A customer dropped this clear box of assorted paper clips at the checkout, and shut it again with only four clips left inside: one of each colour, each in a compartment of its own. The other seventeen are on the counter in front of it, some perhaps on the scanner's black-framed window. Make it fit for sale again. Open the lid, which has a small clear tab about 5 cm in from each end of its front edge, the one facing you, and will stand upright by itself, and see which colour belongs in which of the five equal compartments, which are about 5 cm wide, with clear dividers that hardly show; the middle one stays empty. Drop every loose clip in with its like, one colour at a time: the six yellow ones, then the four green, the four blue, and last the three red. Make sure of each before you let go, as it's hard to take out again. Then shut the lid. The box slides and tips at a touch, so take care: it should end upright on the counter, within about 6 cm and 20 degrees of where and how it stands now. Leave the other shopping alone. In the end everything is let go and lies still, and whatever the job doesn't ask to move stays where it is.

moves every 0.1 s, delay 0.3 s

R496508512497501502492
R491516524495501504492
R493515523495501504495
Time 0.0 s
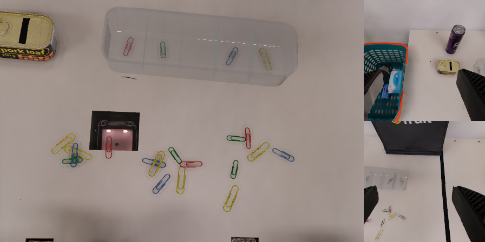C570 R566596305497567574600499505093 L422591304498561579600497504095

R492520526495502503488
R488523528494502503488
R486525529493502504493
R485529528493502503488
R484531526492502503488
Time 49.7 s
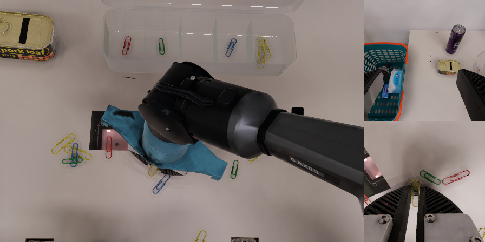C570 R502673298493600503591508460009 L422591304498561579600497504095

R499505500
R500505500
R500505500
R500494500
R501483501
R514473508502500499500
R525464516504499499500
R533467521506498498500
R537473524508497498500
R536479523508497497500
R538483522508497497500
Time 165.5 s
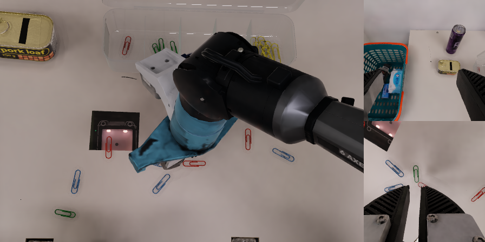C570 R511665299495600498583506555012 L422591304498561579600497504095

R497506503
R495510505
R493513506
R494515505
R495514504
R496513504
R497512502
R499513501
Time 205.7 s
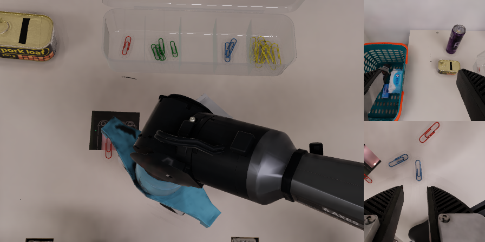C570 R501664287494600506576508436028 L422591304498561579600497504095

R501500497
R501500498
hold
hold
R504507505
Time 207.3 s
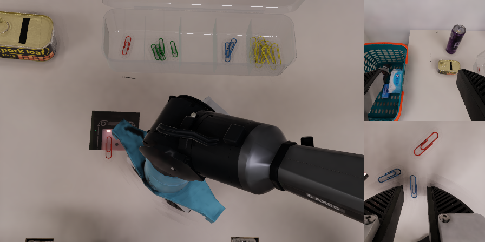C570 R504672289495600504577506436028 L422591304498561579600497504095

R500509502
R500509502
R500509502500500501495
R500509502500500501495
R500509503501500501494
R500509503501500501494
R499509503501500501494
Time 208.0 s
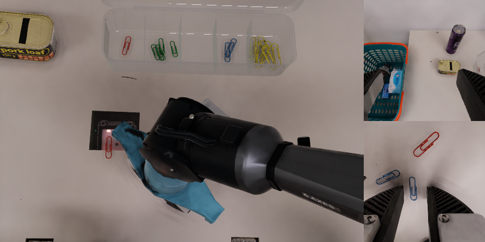C570 R503674289495600504577506436026 L422591304498561579600497504095

R499509503501500501494
R499509503501500500494
R500508503500500500494
R500508503500500500494
R500508503501499500495
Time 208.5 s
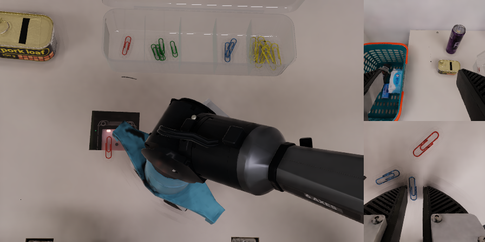C570 R503674289494600504577507436017 L422591304498561579600497504095

R500508503500500500495
R500508503500500500495
R501508502500500500495
R501508502500500499495
R501508502500500499495
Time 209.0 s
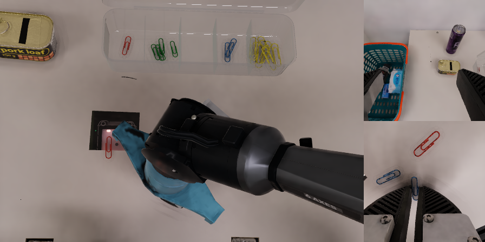C570 R503674289494600504577507436007 L422591304498561579600497504095

R501508502500500499495
R501508502500500499507
R501508502
R501508502
R501508502
R501508502
R501508502
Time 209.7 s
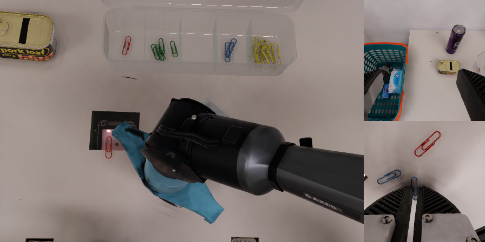C570 R503674289493600504577508436006 L422591304498561579600497504095

R501508502
R501508502
R502497502
R502486502
R509475510502496498500
R514464519504493498500
R520465529507489497500
R525471535509486496500
R526478533509486496500
R527480534509486495500
R527479536509485495500
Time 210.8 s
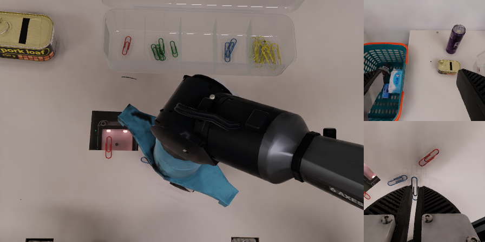C570 R506666293495600505580507440006 L422591304498561579600497504095

R525480534509486496500
R526478536509486496500
R527478536509485496500
R526479535509486496500
R525479537510485495500
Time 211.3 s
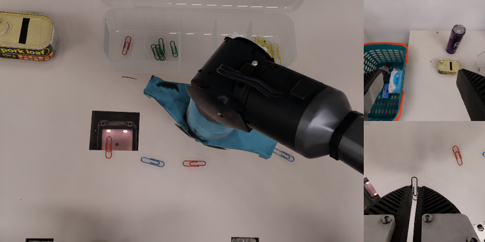C570 R517660306499599515591507458006 L422591304498561579600497504095

R523479539511485495500
R520480536510486495500
R513483539510486496500
R507486540510486497500
R503489539510487497500
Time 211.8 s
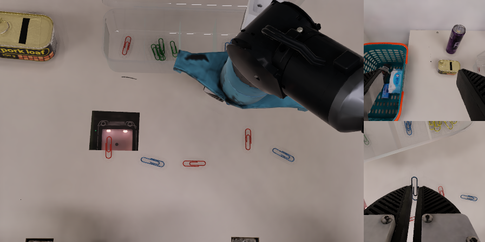C570 R527655318502597523597504476006 L422591304498561579600497504095

R502492530508490497500
R501496525507492497500
R501498523506494498500
R500500522506494498500
R500499520505495499500
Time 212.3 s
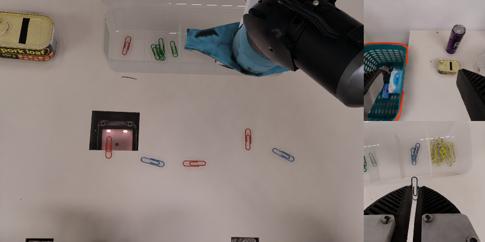C570 R529653329501595532600502491006 L422591304498561579600497504095

R500498519505495499500
R501497518505496499500
R500497518505496499500
R500497518505496499500
R500496516505497499500
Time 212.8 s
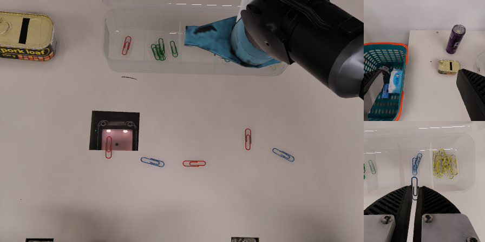C570 R529655334501594534600500497006 L422591304498561579600497504095

R500495513504497499500
R500494511504498500500
R500493510504498500500
R500493509503499500500
R501494509503499500500
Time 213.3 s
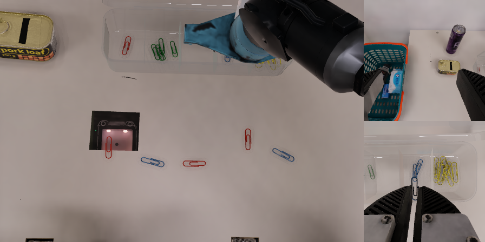C570 R529656336501593536600499500006 L422591304498561579600497504095

R501494508
R501497505
R500498502
hold
hold
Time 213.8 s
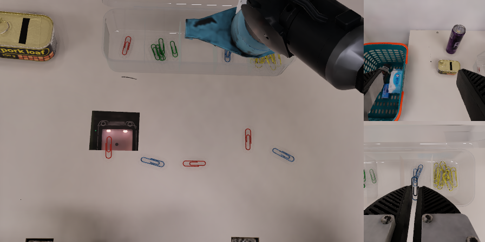C570 R529655338500593538600500501006 L422591304498561579600497504095

hold
R499509502
R499519504
R500523503
R502524499
R503516497498501500514
R502510497499501500507
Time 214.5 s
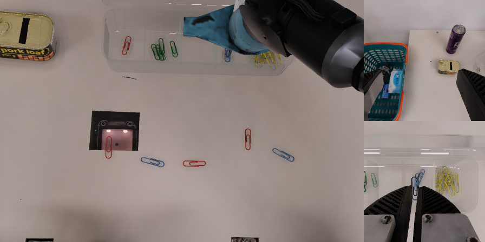C570 R529657341499592540600500503006 L422591304498561579600497504095

R502506496
R502506495
R502505495
R502505495
R501504496
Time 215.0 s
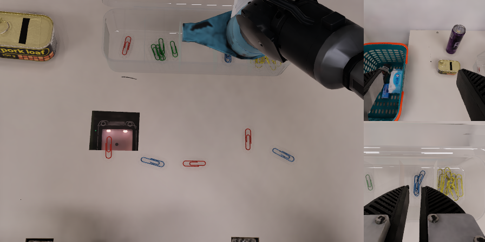C570 R529661341499592540600500503013 L422591304498561579600497504095

R501486495497496499500
R500468494496490498500
R500465484494484497506
R499469476493480498506
R500483466492479497511
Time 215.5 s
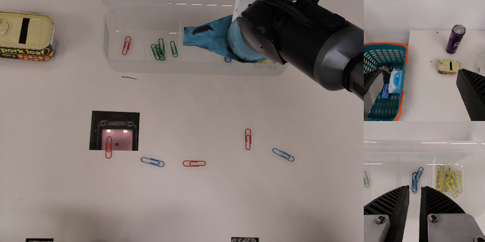C570 R530661340500593538600499504013 L422591304498561579600497504095

R500491461492478497508
R505499461492478497506
R509504462491477497500
R514508465491477497500
R518510468491478497500
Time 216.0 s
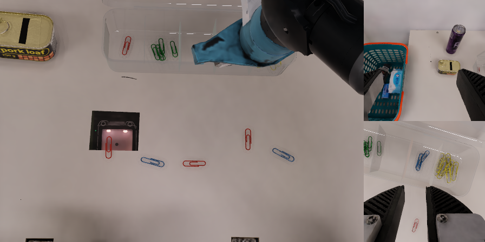C570 R530652330495596529595496531026 L422591304498561579600497504095

R520511470491478497500
R520512470491477497500
R520511470491477497500
R520511470491477497500
R519510472492479498500
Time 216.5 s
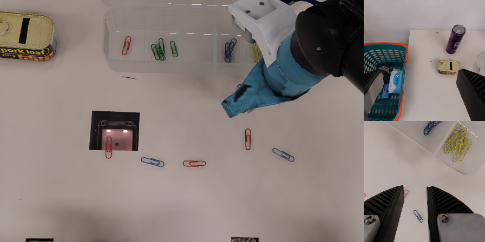C570 R538656318493599516581496559027 L422591304498561579600497504095

R516509475493481499500
R513507479494485499500
R507503485495490500500
R505502487496492500500
R505502488496493500500
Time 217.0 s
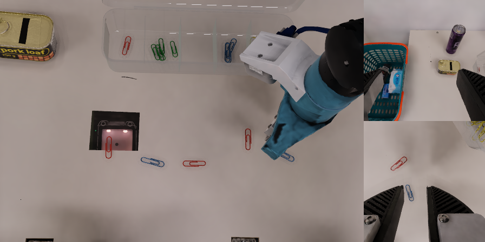C570 R546662309495600504561499579027 L422591304498561579600497504095

R505502487496493500500
R505502487496493500500
R504501488497494500500
R504501488497494500500
R505501489497494500500
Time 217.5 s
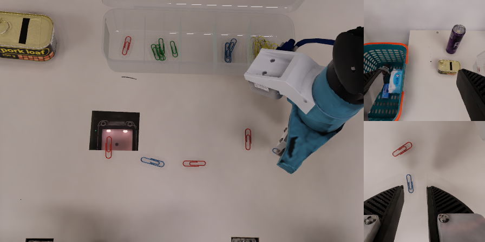C570 R549663306497600501553501585027 L422591304498561579600497504095

R504501491497495500500
R502499493498497500500
R501498494
R500498494
R500498495
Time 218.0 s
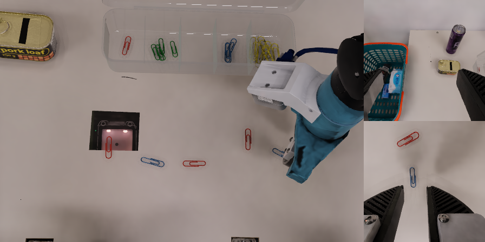C570 R551665303497600498546503589027 L422591304498561579600497504095

R500498495
R500499496
R500499497
hold
hold
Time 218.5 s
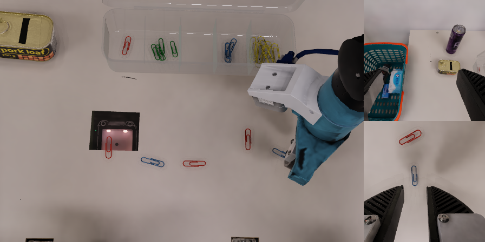C570 R551664302498600497545504589027 L422591304498561579600497504095

hold
hold
R496508501500501501500
R491515501500502501500
R492513502
R492516504
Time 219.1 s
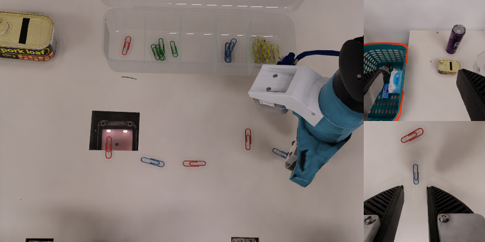C570 R551664302498600497545504589027 L422591304498561579600497504095

R493516505500502500500
R494516504
R495514503
R496513503
R497513503
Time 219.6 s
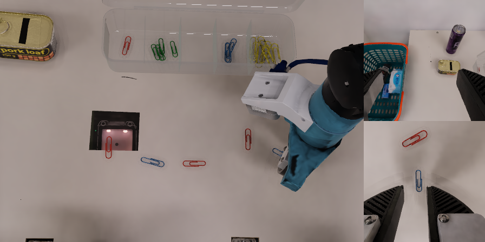C570 R550669301497600495546505589027 L422591304498561579600497504095

R497513503
R497512503
R497512502
R497510502
R497510502
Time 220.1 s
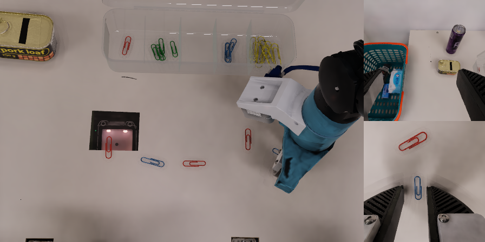C570 R549673301498600495546505589027 L422591304498561579600497504095

R497510502501501500495
R497510502501501500495
R498510502500501500494
R498509500499501500494
R498509499499501500494
R498509498499501500494
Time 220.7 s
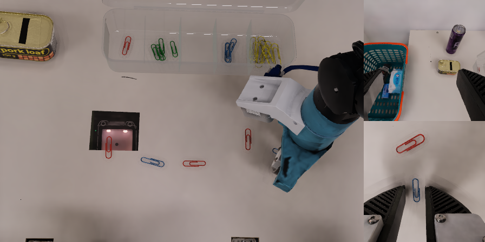C570 R549674302497600496547504588022 L422591304498561579600497504095

R499509499499500500494
R499509499499500500494
R499509500500500499495
R499509500500500499495
R500509501500500499495
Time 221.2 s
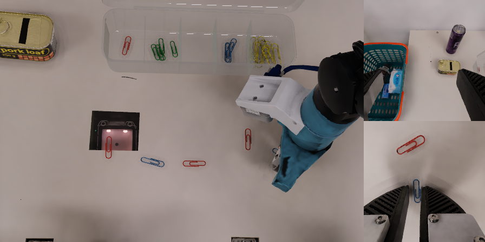C570 R549674302496600496548505588013 L422591304498561579600497504095

R500509502500500499495
R500509502500500499495
R500509502500500499495
R501510502500501499495
R501510502500501499507
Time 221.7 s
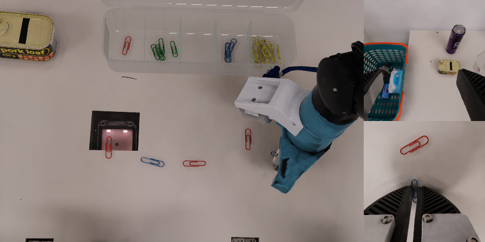C570 R548674301496600495547506588006 L422591304498561579600497504095

R500509502
R500509502
R500509502
R500509502
R500509502
R500509502
R500509502
R500499502
R500488503
R495475509503503500500
R489463517506505500500
R482464527510509500500
R478470531512511500500
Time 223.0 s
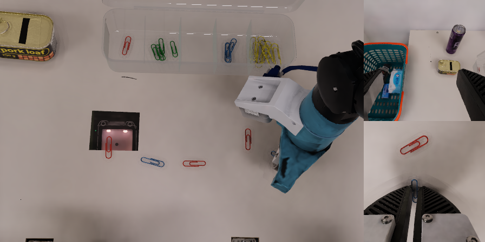C570 R548672301496600495548506588006 L422591304498561579600497504095

R480478529511511500500
R479479530512511501500
R477478532513512501500
R479480530512511501500
R479481534512512501500
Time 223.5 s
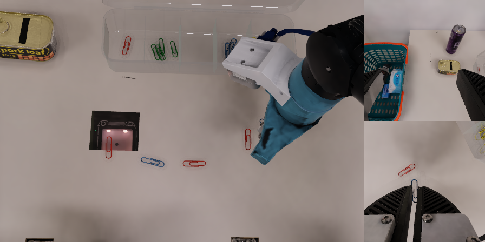C570 R541661310496600507558497582006 L422591304498561579600497504095

R479482539513512501500
R481484537512510501500
R486489541512510501500
R491494541512509501500
R493497540511508501500
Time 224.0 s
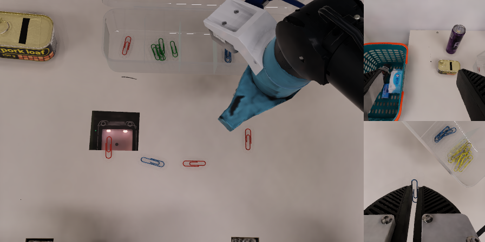C570 R533653320497598521569487571006 L422591304498561579600497504095

R494497534510506502500
R494499530508505502500
R495501526506503502500
R496502524505503501500
R497501522505502501500
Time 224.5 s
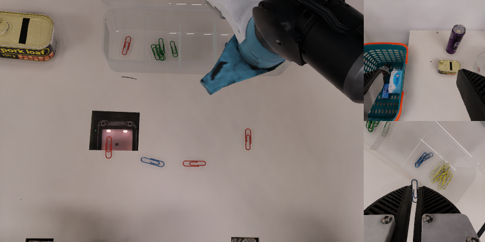C570 R531652331500595532577480561006 L422591304498561579600497504095

R496500520505502501500
R496500519505502501500
R496500519504502501500
R496500519504501501500
R496499516504501501500
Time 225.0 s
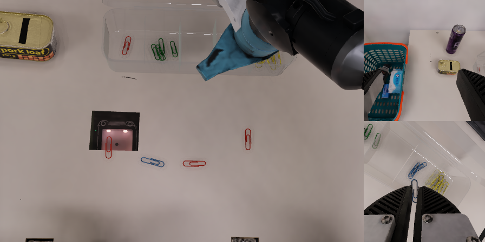C570 R530654337500594535579478558006 L422591304498561579600497504095

R496498513504501501500
R496498511504500501500
R496498510504500501500
R496498510503500501500
R497498509
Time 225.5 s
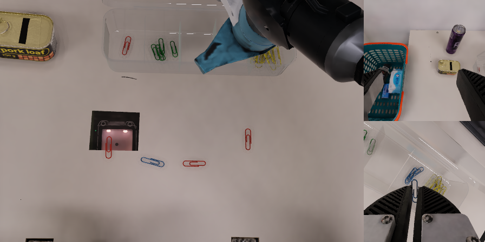C570 R530655339501593536580477556006 L422591304498561579600497504095

R497498507
R498498505
R499499503
hold
hold
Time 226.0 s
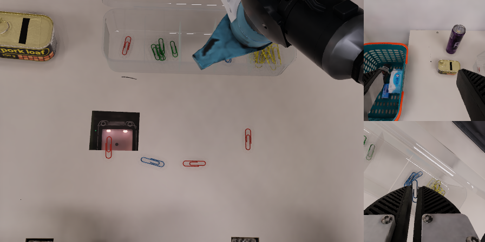C570 R530655341500593538580477556006 L422591304498561579600497504095

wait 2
R500508501
R500516503
R500519502
R502520499
R503514497499500499514
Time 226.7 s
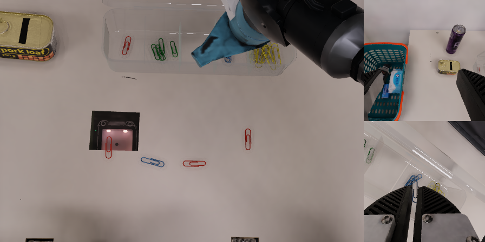C570 R529655342500592539580477555006 L422591304498561579600497504095

R502509497499500500507
R502505496
R502505496
R502505495
R502505495
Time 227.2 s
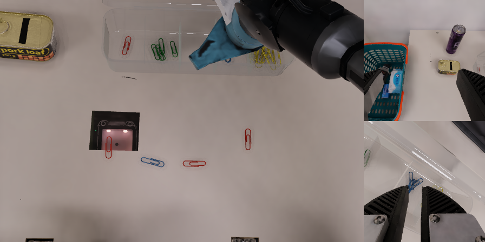C570 R529660344500592540580476555014 L422591304498561579600497504095

R501503496
R501486490497496499500
R500468483495492499500
R500468470492487498511
R498475462491485499511
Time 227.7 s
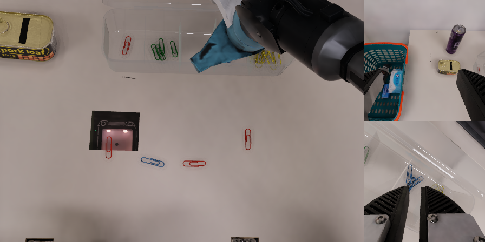C570 R529661343500592539580477556013 L422591304498561579600497504095

R498486460491486499507
R492497458491485498505
R485504456490484498505
R482506460490485498500
R477508463490486498500
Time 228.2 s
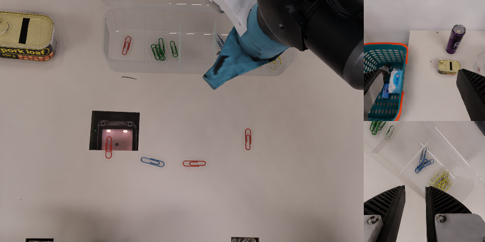C570 R530652332496596529569481569024 L422591304498561579600497504095

R473510465490486498500
R471512466490485498500
R471515466489485498500
R471515466490485498500
R472513469490486498500
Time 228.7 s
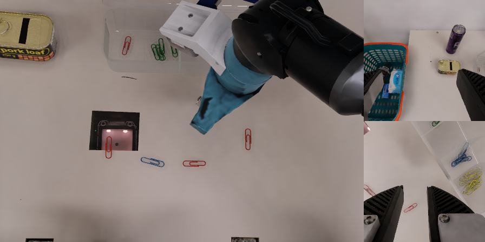C570 R522655318495598517554488584028 L422591304498561579600497504095

R479508477493490498500
R482505481494492499500
R484504483495492499500
R484504484495492499500
R486503485495493499500
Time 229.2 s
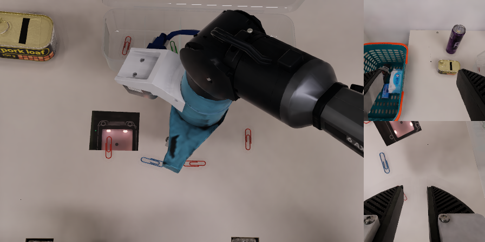C570 R512661307495600505538497592028 L422591304498561579600497504095

R488502487496495499500
R490501489496495499500
R491501490496496499500
R492501490496496500500
R492501490497496500500
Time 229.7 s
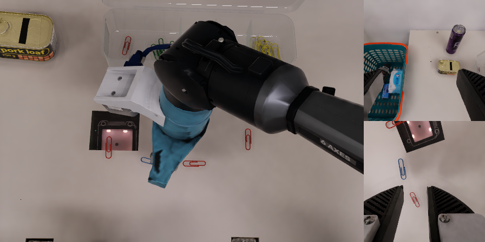C570 R507664302496600500531501595028 L422591304498561579600497504095

R492500491497496500500
R494500493498496499500
R496499495498497499500
R497498496
R498497496
